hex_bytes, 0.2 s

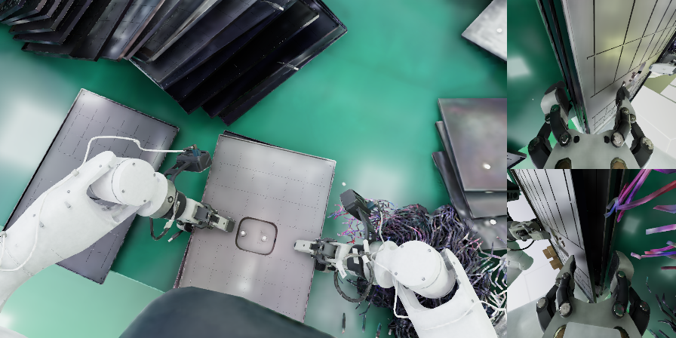R 109 972 93, -71 67 22, 63 74 -21, 63. L -82 972 148, 57 81 -16, 78 -59 -22, 86. Camera 1029, 0 97 26, 100 0 0

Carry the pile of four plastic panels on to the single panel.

73276B7A37F38097F68FD73485C7678008008075F1
